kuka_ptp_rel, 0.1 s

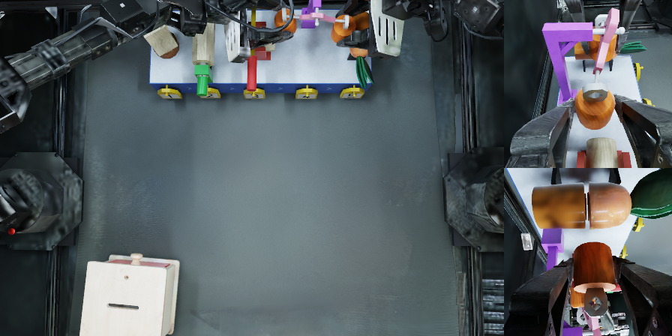R joints -56 3 17 29 55 113, 296 -155 154, 1 49 -87, -100 3 0, 38. L joints 43 24 2 95 -36 -76, 311 -57 161, 5 -91 -42, -100 -5 -2, 38. Camera -5 -37 868, 8 6 -99, 0 -100 -6

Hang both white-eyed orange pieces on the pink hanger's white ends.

R: GRIP(26.7)
L: PTP_REL {A1 -0.42, A2 0.03, A3 -0.02, A4 0.05, A5 0.00, A6 -0.03}
L: GRIP(26.0)
